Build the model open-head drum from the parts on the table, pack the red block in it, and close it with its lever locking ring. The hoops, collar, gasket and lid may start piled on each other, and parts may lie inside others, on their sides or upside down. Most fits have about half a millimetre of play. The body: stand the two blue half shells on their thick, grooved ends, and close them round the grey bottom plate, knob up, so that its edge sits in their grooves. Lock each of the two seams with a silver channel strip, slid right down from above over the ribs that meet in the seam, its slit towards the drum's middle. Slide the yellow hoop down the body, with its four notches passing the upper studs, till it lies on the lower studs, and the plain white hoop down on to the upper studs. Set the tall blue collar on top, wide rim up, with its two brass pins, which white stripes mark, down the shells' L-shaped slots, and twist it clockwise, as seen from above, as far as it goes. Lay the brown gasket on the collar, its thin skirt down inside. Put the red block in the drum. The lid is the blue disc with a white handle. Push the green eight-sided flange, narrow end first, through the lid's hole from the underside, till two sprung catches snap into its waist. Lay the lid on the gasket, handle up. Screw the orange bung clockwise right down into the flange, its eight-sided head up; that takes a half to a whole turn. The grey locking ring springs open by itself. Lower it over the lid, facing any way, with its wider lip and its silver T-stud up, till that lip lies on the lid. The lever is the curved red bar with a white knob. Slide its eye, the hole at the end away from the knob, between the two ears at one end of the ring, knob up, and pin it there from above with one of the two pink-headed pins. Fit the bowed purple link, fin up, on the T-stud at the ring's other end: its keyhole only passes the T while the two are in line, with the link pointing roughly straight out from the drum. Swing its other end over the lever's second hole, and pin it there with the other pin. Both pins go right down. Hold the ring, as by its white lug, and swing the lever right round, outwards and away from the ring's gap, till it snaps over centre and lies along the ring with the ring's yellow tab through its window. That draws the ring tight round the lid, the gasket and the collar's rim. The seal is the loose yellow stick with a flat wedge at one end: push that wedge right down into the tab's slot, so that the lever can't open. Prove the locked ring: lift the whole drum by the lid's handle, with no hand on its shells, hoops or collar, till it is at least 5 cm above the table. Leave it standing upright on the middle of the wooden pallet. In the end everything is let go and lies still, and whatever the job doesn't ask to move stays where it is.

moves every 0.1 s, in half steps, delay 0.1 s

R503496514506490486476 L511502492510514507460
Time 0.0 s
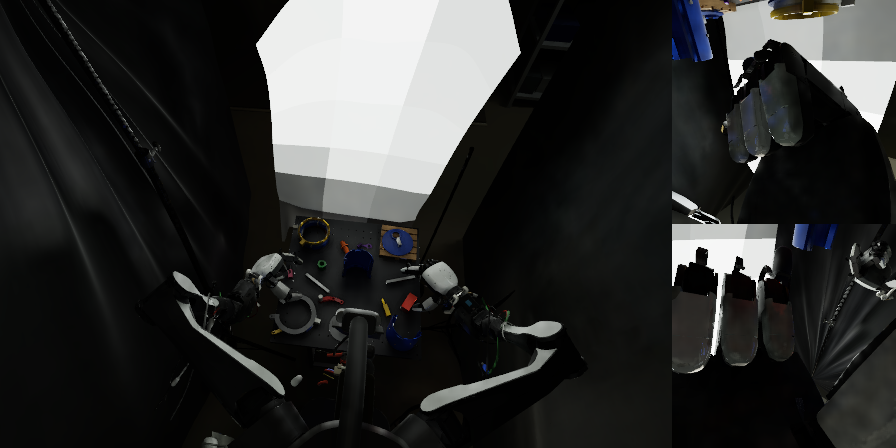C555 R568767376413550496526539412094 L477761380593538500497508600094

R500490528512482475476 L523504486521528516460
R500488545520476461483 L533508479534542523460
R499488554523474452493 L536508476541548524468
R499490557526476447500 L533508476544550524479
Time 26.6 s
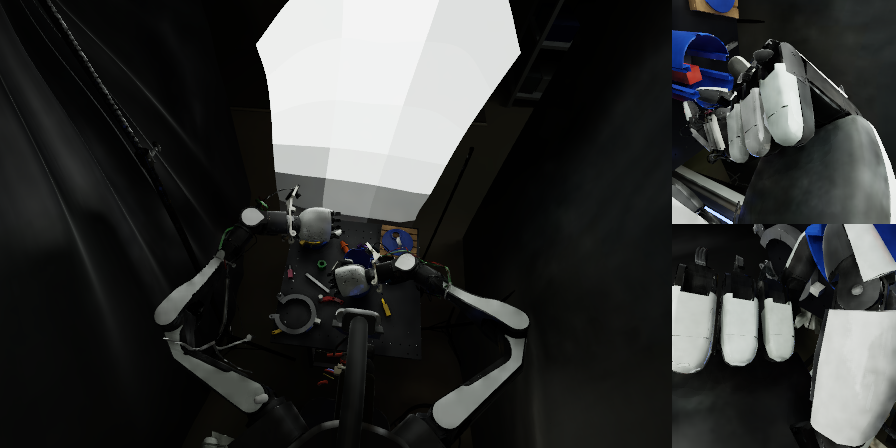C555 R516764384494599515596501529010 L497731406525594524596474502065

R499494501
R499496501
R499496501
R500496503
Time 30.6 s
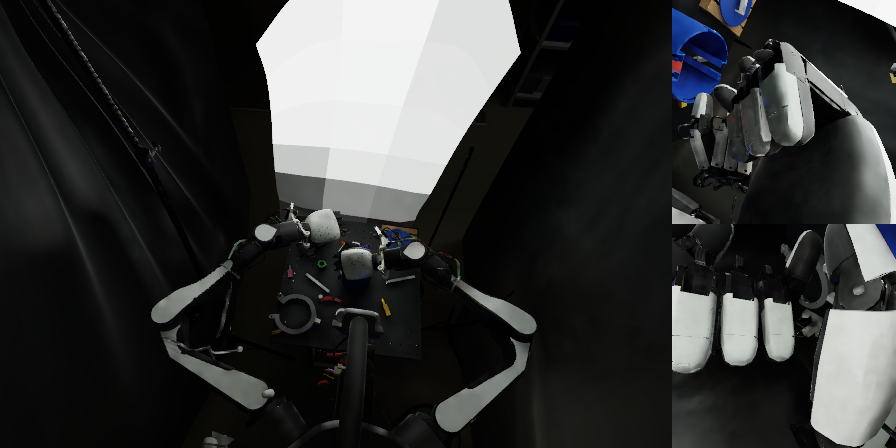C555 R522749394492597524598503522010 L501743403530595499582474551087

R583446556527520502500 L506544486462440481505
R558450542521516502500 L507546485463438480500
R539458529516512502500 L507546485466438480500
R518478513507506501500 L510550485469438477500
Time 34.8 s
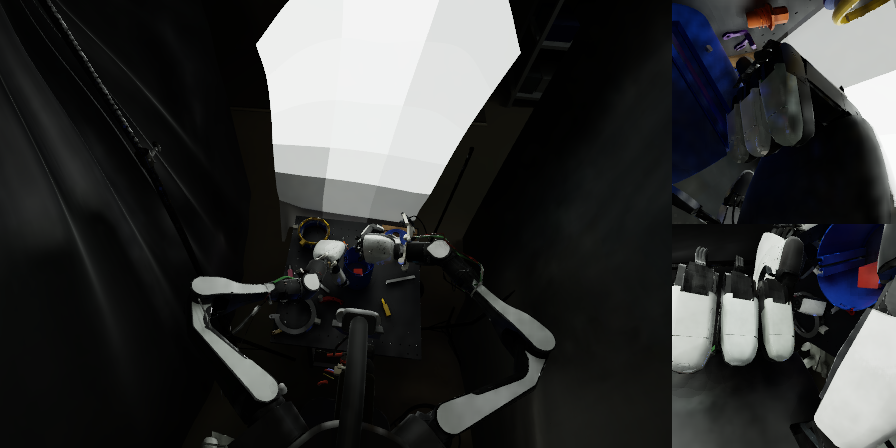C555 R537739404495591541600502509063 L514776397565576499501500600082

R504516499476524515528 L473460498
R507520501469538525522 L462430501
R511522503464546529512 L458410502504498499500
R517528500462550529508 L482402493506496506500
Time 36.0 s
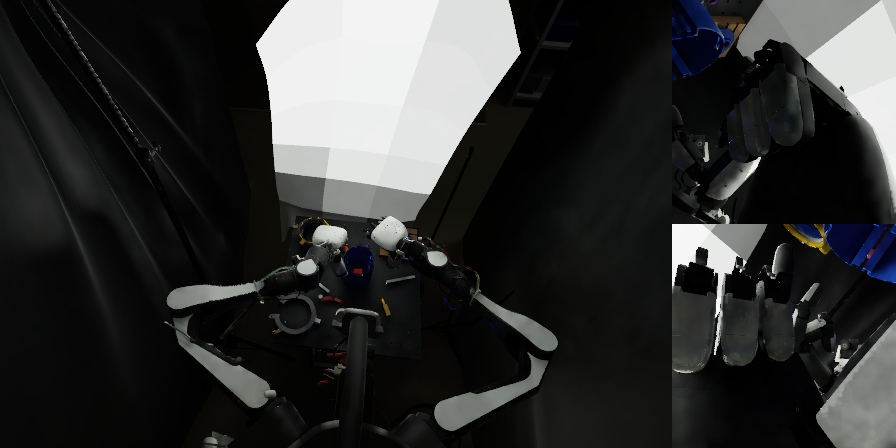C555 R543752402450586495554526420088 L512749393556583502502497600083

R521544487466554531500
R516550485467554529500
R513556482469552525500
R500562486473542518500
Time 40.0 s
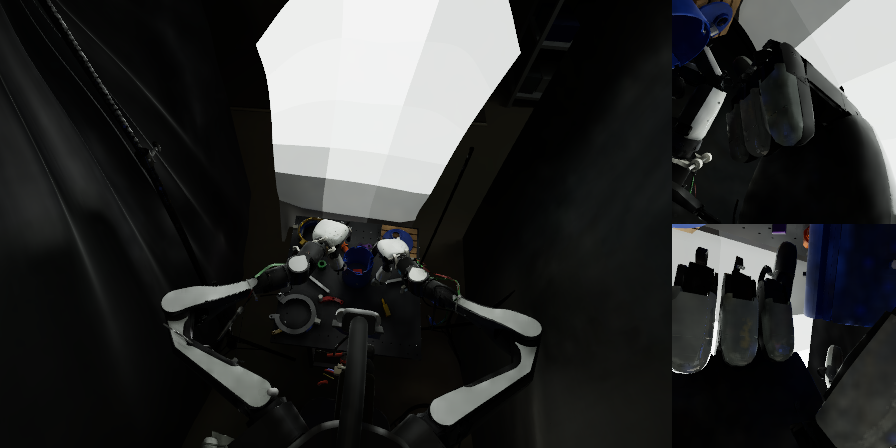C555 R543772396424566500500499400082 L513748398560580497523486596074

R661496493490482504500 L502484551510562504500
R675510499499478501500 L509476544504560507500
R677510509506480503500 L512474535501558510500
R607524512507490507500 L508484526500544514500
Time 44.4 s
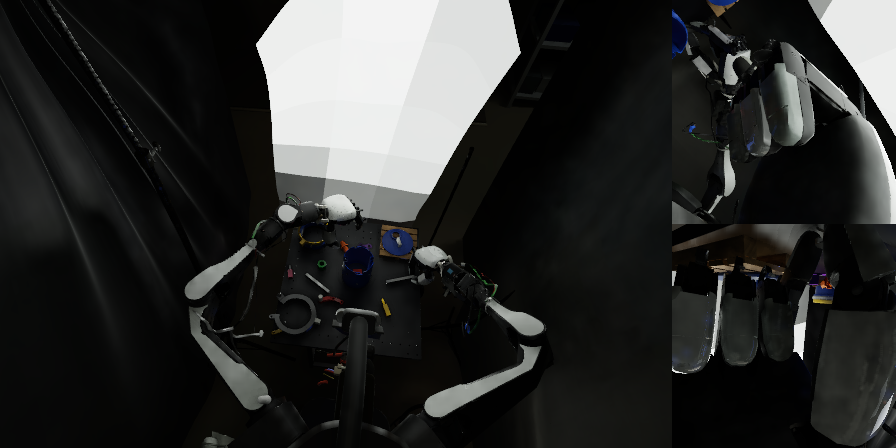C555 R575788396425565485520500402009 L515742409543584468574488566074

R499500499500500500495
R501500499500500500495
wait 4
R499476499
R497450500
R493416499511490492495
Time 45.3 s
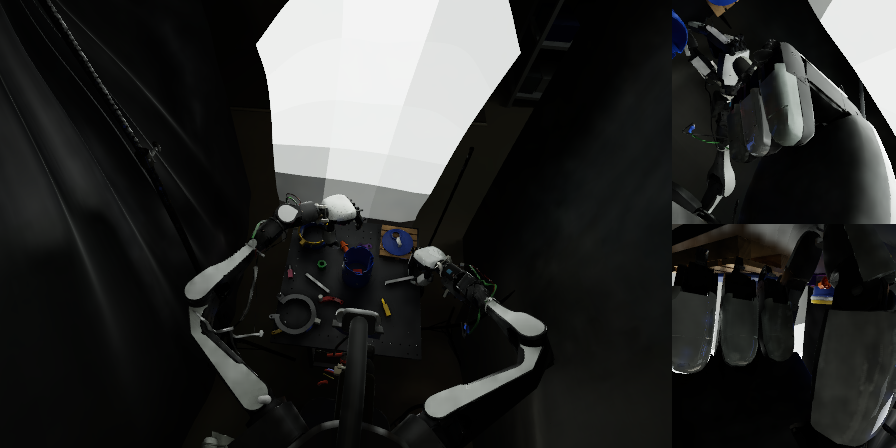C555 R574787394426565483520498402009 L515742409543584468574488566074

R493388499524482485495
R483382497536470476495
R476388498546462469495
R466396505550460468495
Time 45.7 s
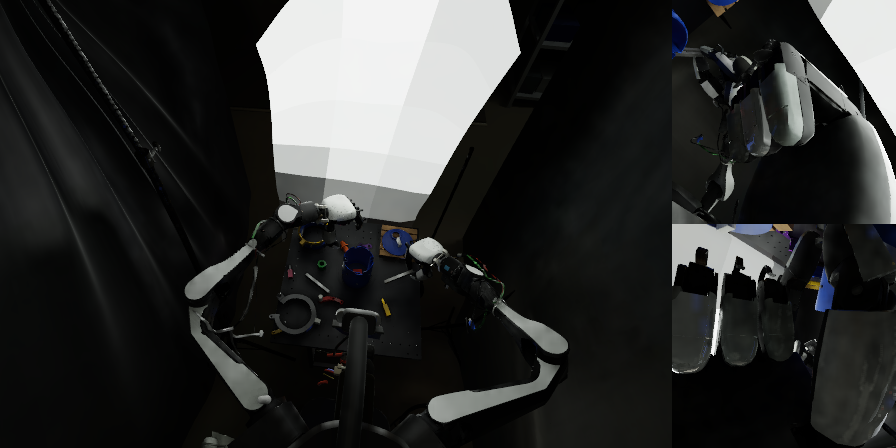C555 R570770393438577482537509407009 L515742409543584468574488566074

R460402508550458471495
R460408514550460471495
R462412515551460469495
R457416514551462469495
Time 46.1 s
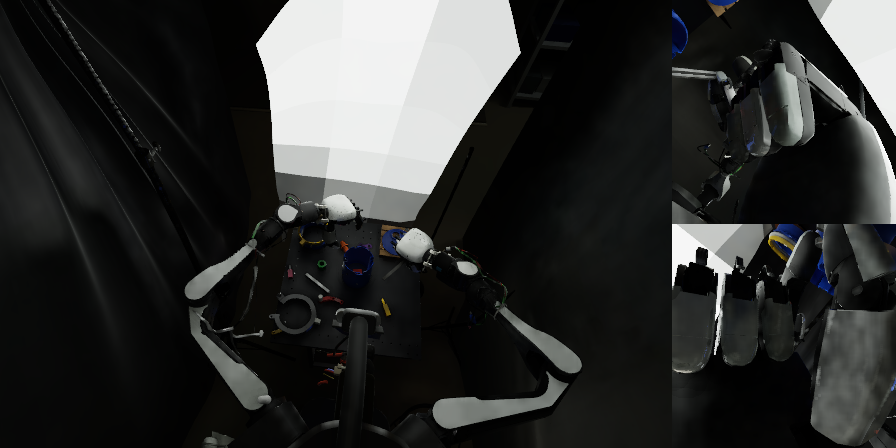C555 R562754395461592496565524428009 L515742409543584468574488566074

R453420512551462469495
R453426509550462468495
R453430509548464467495
R453434507551466467495
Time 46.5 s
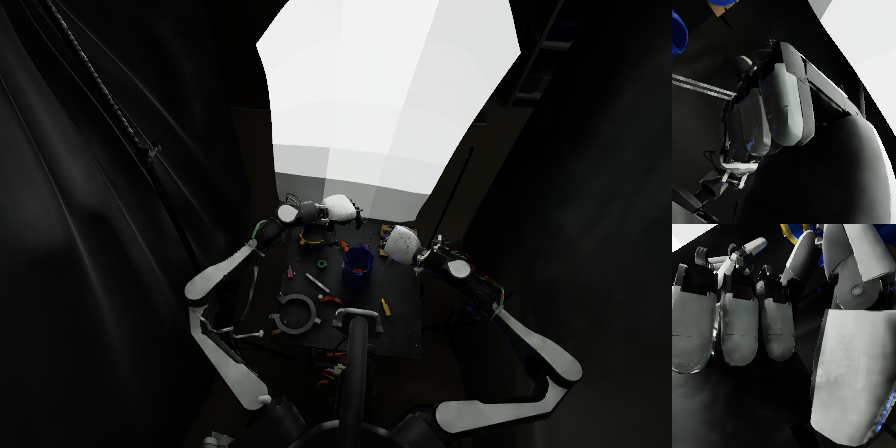C555 R554740398482596521586526456009 L515742409543584468574488566074

R446438502551464467495
R439456492548464467495
R435466488548464467495
R445498484534472475495
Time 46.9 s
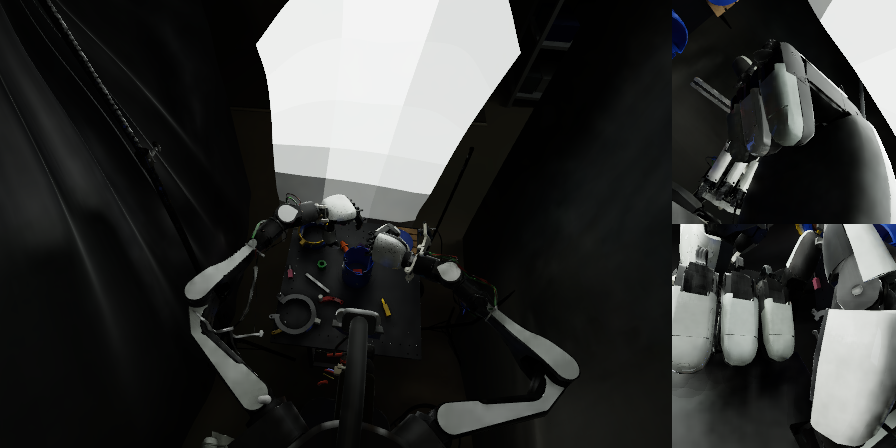C555 R544729399497585552598513486009 L515742409543584468574488566074

R456524484523480480495
R480542491507492490495
R500538500
R508528506
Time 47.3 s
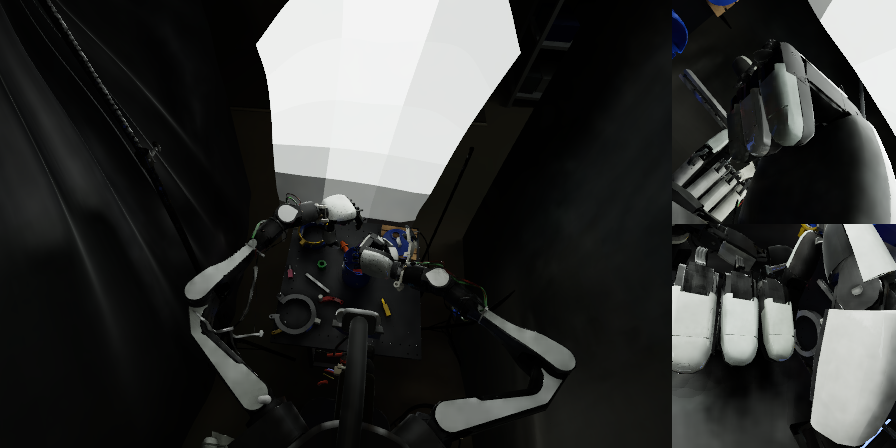C555 R536732396499576565600501500009 L515742409543584468574488566074

R510520504
R508510506
R507504504
R506498506
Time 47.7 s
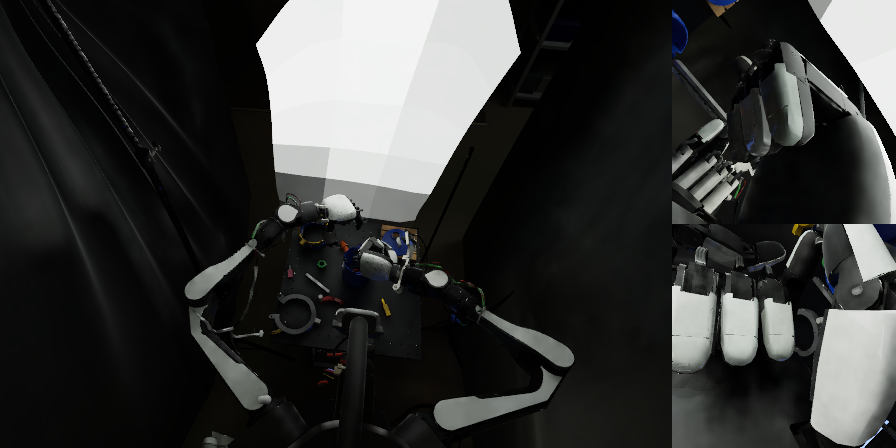C555 R536735396499577564600501500009 L515742409543584468574488566074

R507498504
R507498504
R507496504
R507498504
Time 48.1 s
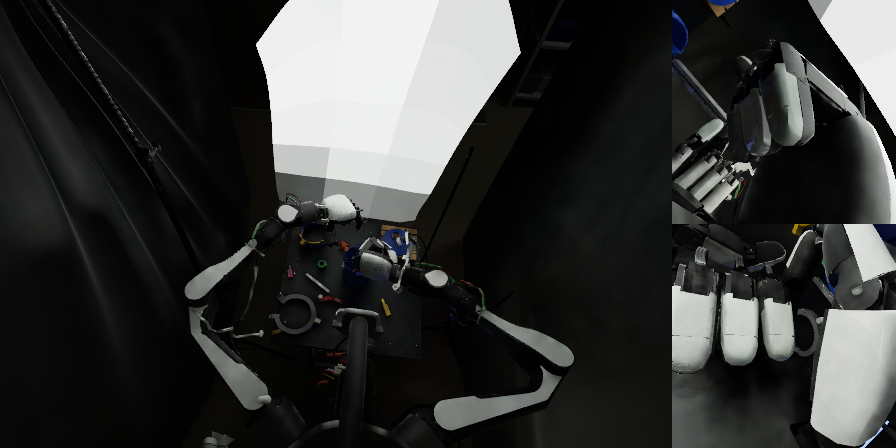C555 R536735396499577563600502500009 L515742409543584468574488566074

R503498503
hold
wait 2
R503502497503502500496
R504502496506504500496
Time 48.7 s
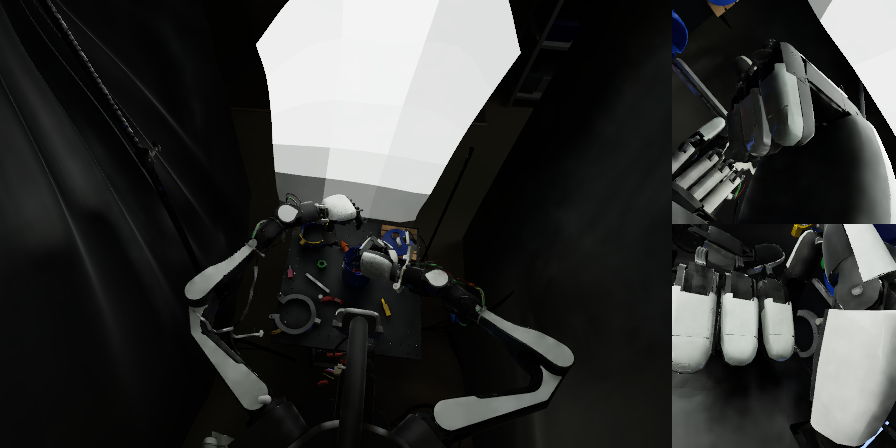C555 R537735397499577564600501499009 L515742409543584468574488566074

R506506497
R501506496
hold
hold
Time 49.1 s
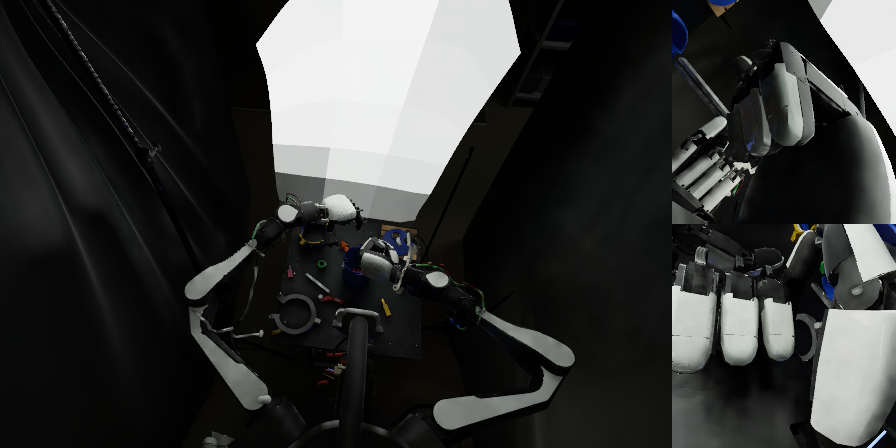C555 R537735397500575566600502498009 L515742409543584468574488566074

hold
R500504500
R499508501
R499514501
R499516501
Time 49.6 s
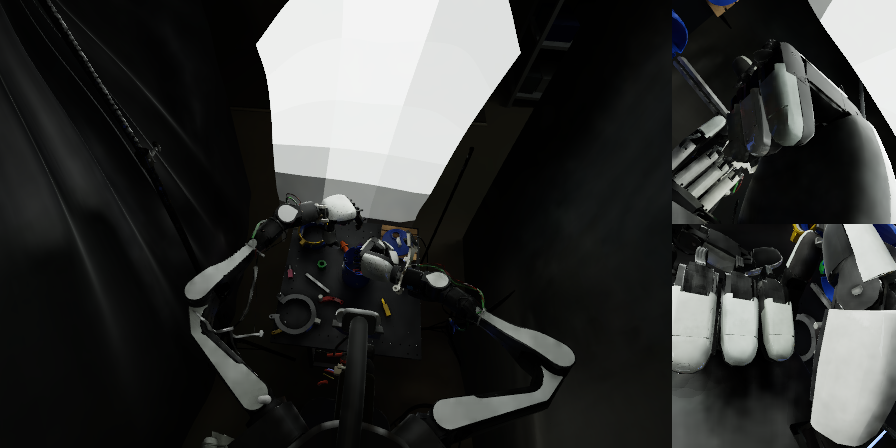C555 R537736396500575566600502498009 L515742409543584468574488566074

R497518500
R500518500
R500520500
R501520501
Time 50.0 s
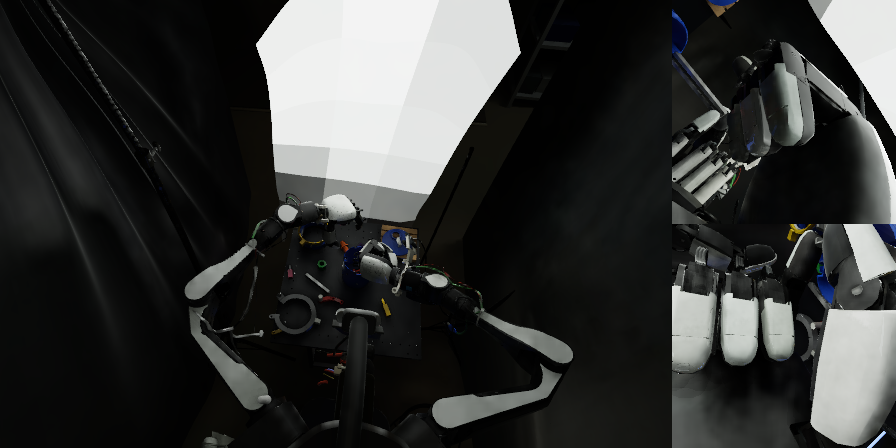C555 R537739396500575566600502498009 L515742409543584468574488566074

R501516501
R501510501
R500504503
hold
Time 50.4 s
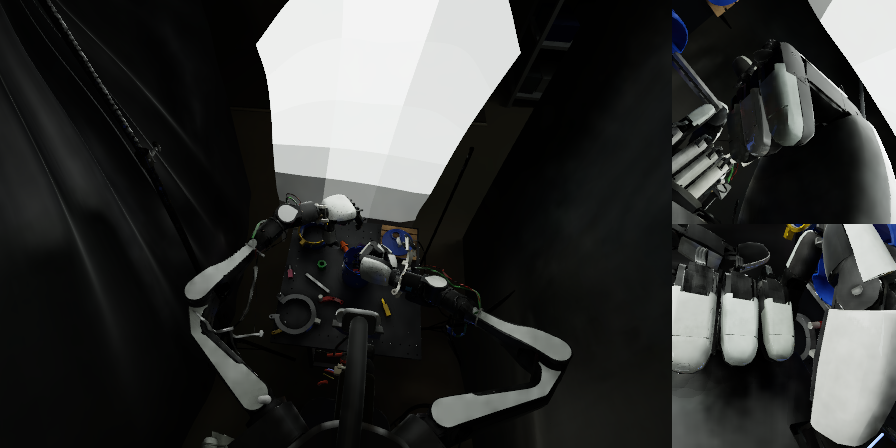C555 R537741396500575566600502498009 L515742409543584468574488566074

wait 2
R500518500
R500534500
R499550499
R497552497494500500496
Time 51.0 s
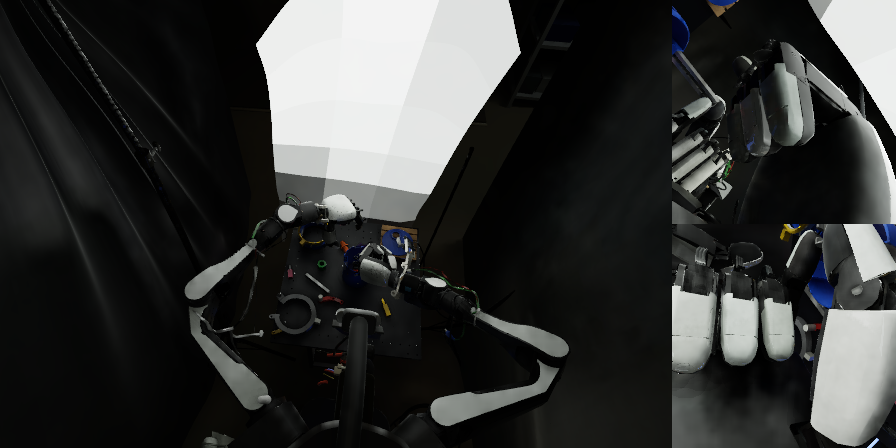C555 R537744397501574567600501498009 L515742409543584468574488566073

R497552497493500501496
R497552497
R497540497
R497532497
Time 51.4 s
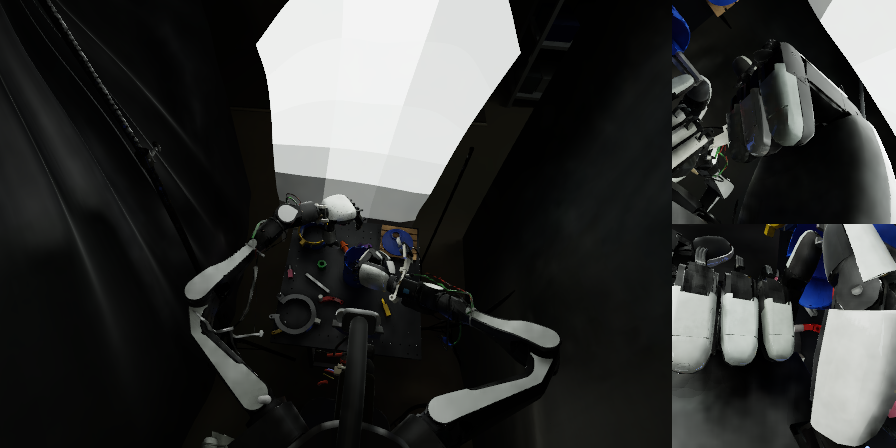C555 R538753397501575566600501497009 L515742409543584468574488566073

R497516497
R496508499
R496502499
R496500499
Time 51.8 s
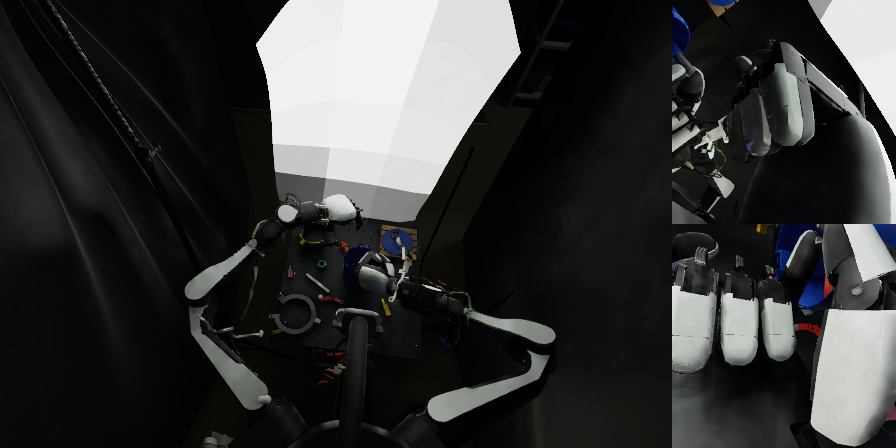C555 R538756397501576565600501497009 L515742409543584468574488566073

R496500499
R496500499
R496498499
R497498497
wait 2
R500500500500500500519
R500500500500500500519
R500500500500500500514
R501500501501500499508
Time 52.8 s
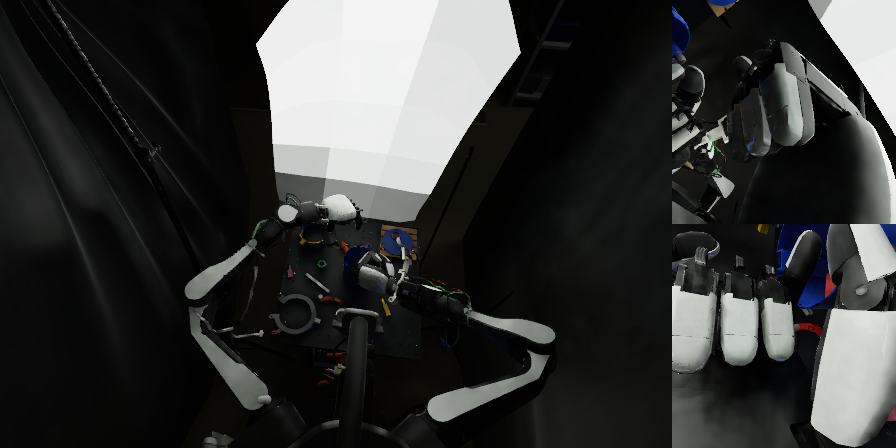C555 R537756397501576565600501498013 L515742409543584468574488566073

R501500501501500499506
R500502500500500500505
R500502500500500500505
R500478492500500500540 L475514491490500496460
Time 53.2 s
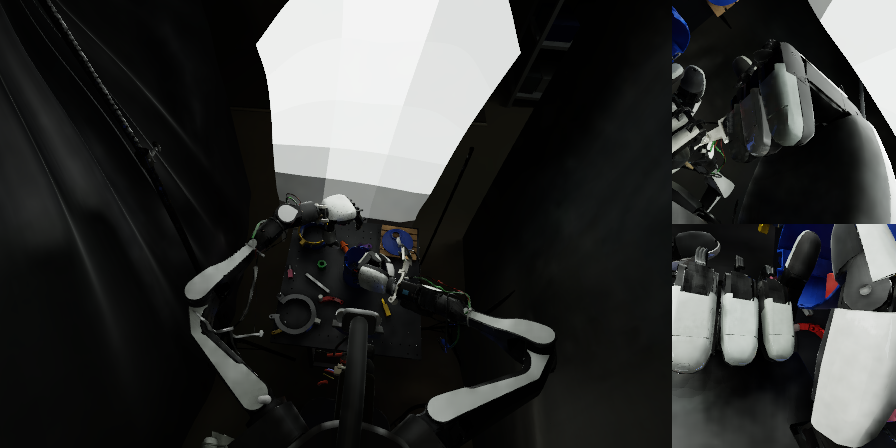C555 R537756397500576565600501498016 L515742409543584468574488566073

R499454482500500500540 L449530485479500490460
R507438482496500518540 L422554475473496484467
R519434487490504538530 L406572472476492481484
R530464496481508552521 L404574468483488483494
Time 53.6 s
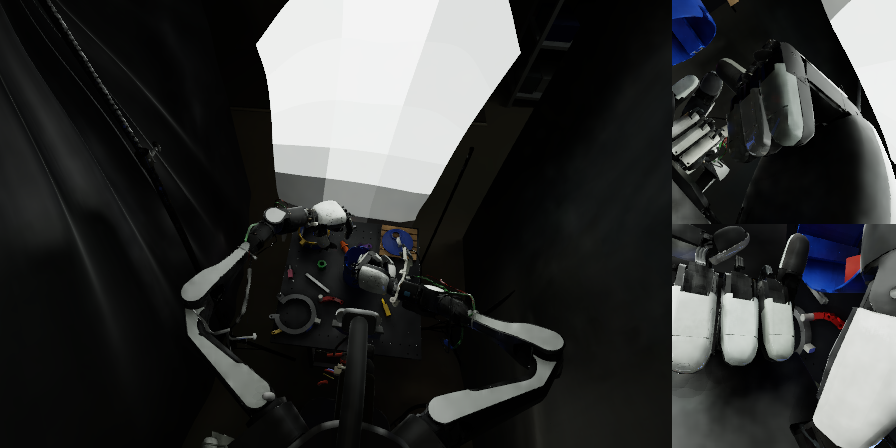C555 R536750393493579561600510498050 L508748405550575457574489567034

R534492503475510558513 L410570468490486487500
R535506505477514562508 L415566471496480493500
R535508505480520562506 L417566469500478497500
R530510499482528556505 L421572471506474506500
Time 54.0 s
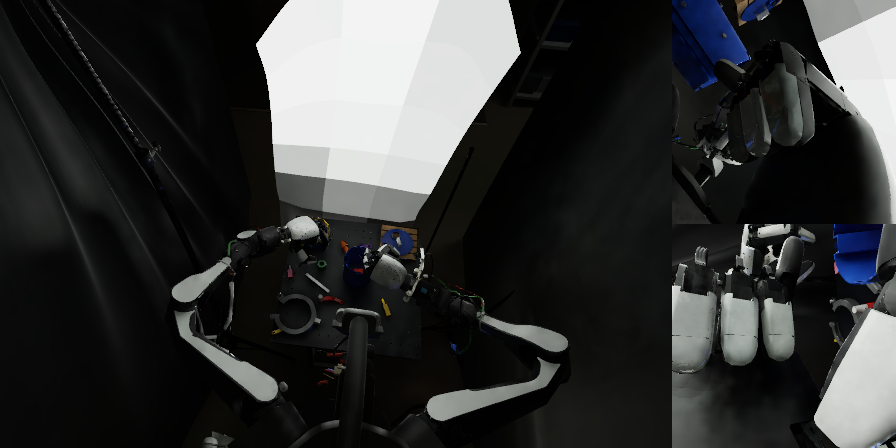C555 R542746393466579551587547486062 L491761401561569462564485575031

R526516495484530552505 L422578472508472511500
R520522489484528538500 L455576474503480509500
R511522486488524525500 L488572476500490506500
R502514490493512513500 L513554485
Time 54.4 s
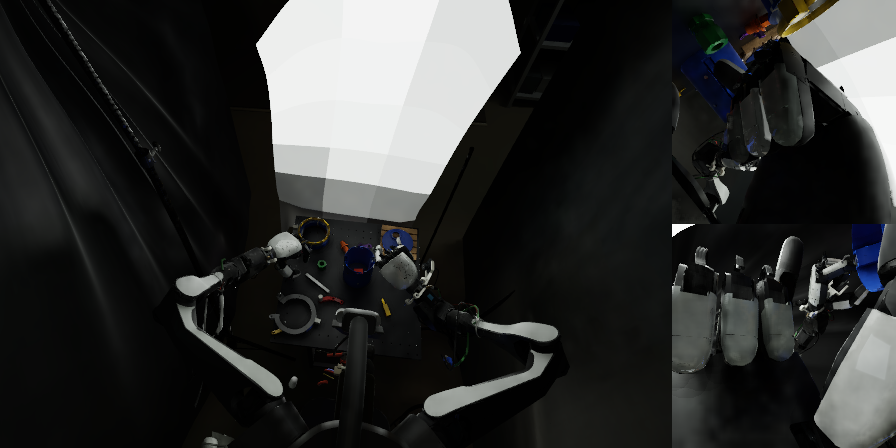C555 R548748393454571553565568466063 L478776398561576476552484584031

R496506493496504507500 L524542485
L516524490
L509510494
hold
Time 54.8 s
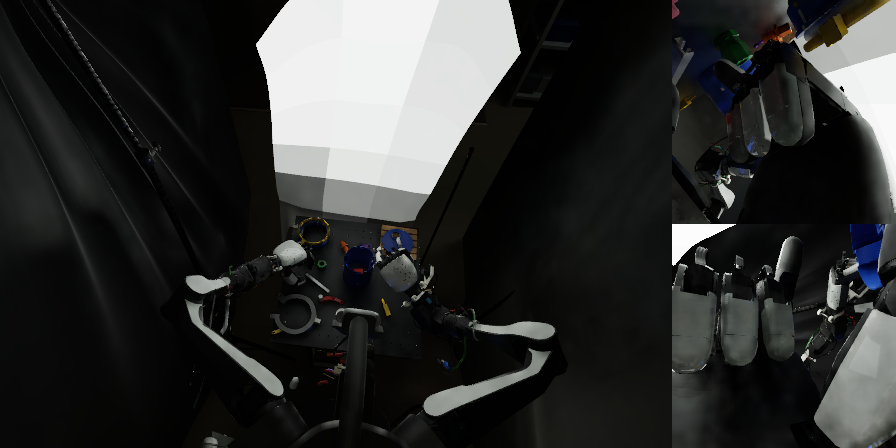C555 R548750392452570553560570462063 L482782395562575475553485584031

hold
hold
L503510503
L507518501
L511524500
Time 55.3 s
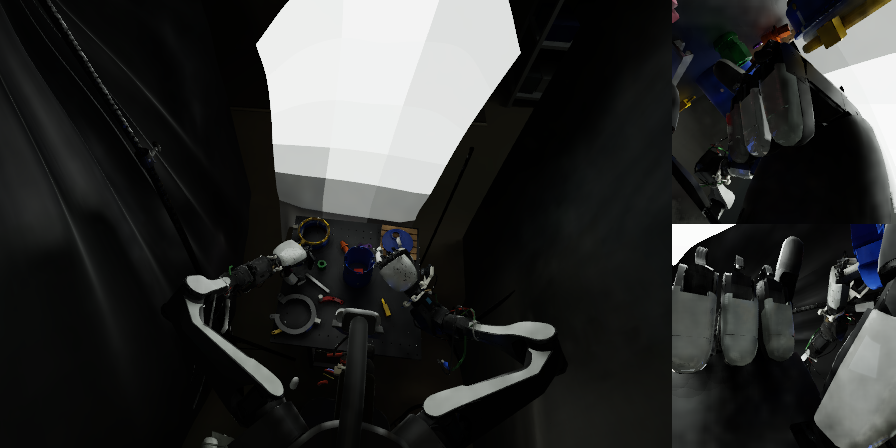C555 R548749392452570553560570462063 L482783396562575476552484584030

L514528494
L514522494
L510518496
L509512494
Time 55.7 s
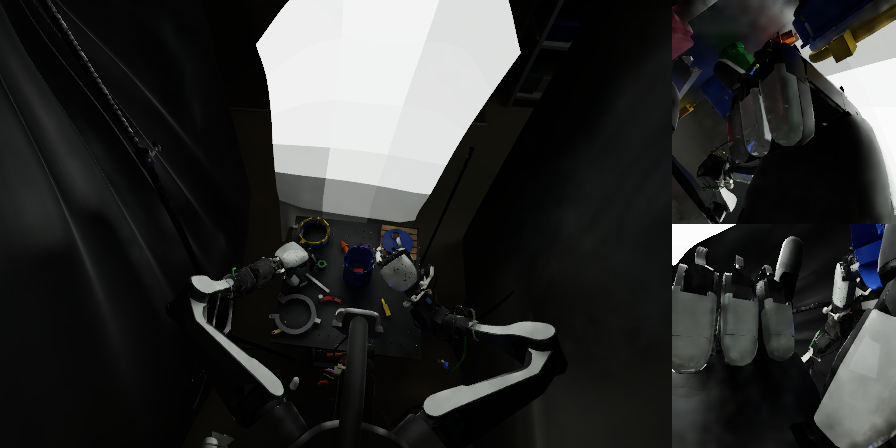C555 R548749392452570553560570462063 L483786396562575477552483584030

L507512493
L507510493
L507510493
L507510493
L507510493
L506510494
L506510494
L506510494497502500472
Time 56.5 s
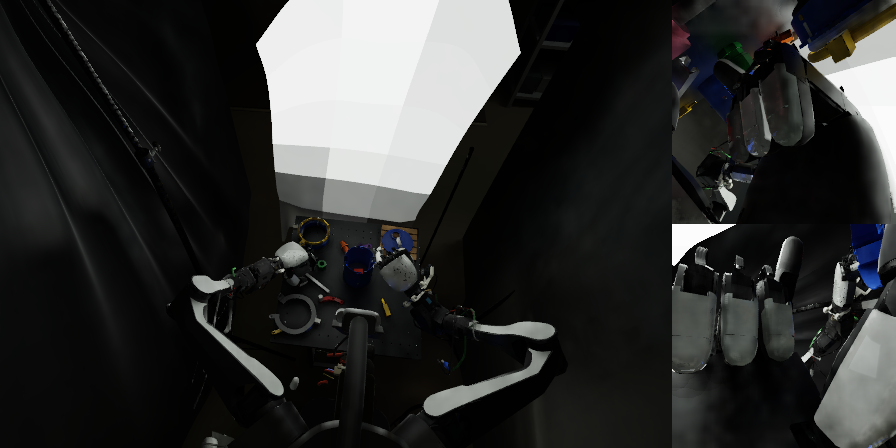C555 R548749392452570553560570462063 L483786396563574477552482584030

L506510494497502500472
L506508494499502501483
hold
hold
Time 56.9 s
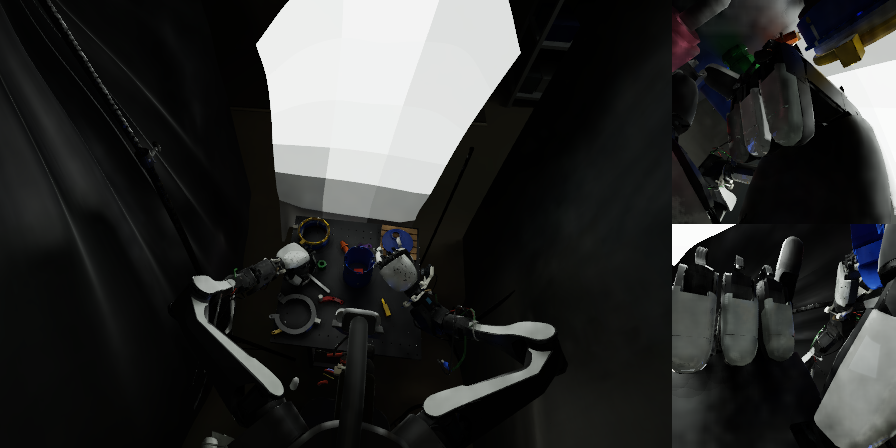C555 R548749392452570553560570462063 L485787396563574476552483584008

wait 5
L500476500
L500452500
L507410501510510502497
L518378507523520500497
